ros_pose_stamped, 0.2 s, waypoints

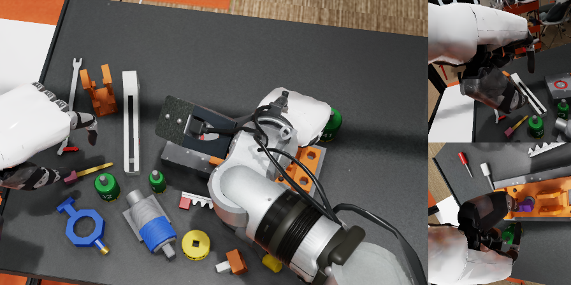R 402 -69 95, 0 2 -100, 96 -28 -1, 23, tips 11 86 182, 0 123 182, -11 82 116, -28 85 117, -46 87 119. L 313 165 169, 14 -33 -93, -79 53 -31, 40, tips 6 -73 186, -4 -131 182, -16 -84 118, -33 -83 117, -51 -87 118. Camera 93 -33 765, 40 6 -91, 14 -99 0
right_pose: {position: {x: 0.4021, y: -0.0691, z: 0.0954}, orientation: {x: -0.800, y: -0.599, z: -0.003, w: 0.008}}
right_gripper: {position: 0.0225}
right_thumb: {thumb_x: 0.0105, thumb_y: 0.0858, thumb_z: 0.1820}
right_index: {index_x: -0.0002, index_y: 0.1233, index_z: 0.1818}
right_middle: {middle_x: -0.0107, middle_y: 0.0822, middle_z: 0.1162}
right_ring: {ring_x: -0.0280, ring_y: 0.0846, ring_z: 0.1169}
right_little: {little_x: -0.0460, little_y: 0.0869, little_z: 0.1188}
left_pose: {position: {x: 0.3132, y: 0.1649, z: 0.1687}, orientation: {x: 0.451, y: -0.873, z: 0.184, w: 0.014}}
left_gripper: {position: 0.0398}
left_thumb: {thumb_x: 0.0062, thumb_y: -0.0732, thumb_z: 0.1858}
left_index: {index_x: -0.0041, index_y: -0.1315, index_z: 0.1816}
left_middle: {middle_x: -0.0156, middle_y: -0.0836, middle_z: 0.1180}
left_ring: {ring_x: -0.0330, ring_y: -0.0831, ring_z: 0.1166}
left_little: {little_x: -0.0508, little_y: -0.0867, little_z: 0.1177}

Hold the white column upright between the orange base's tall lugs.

right_pose: {position: {x: 0.4021, y: -0.0691, z: 0.0953}, orientation: {x: -0.801, y: -0.599, z: -0.003, w: 0.008}}
right_gripper: {position: 0.0309}
right_thumb: {thumb_x: 0.0105, thumb_y: 0.0865, thumb_z: 0.1818}
right_index: {index_x: -0.0002, index_y: 0.1225, index_z: 0.1815}
left_pose: {position: {x: 0.3282, y: 0.1575, z: 0.1548}, orientation: {x: 0.401, y: -0.902, z: 0.136, w: -0.077}}
left_gripper: {position: 0.0436}
left_thumb: {thumb_x: 0.0062, thumb_y: -0.0726, thumb_z: 0.1860}
left_index: {index_x: -0.0040, index_y: -0.1318, index_z: 0.1817}
left_middle: {middle_x: -0.0156, middle_y: -0.0836, middle_z: 0.1179}
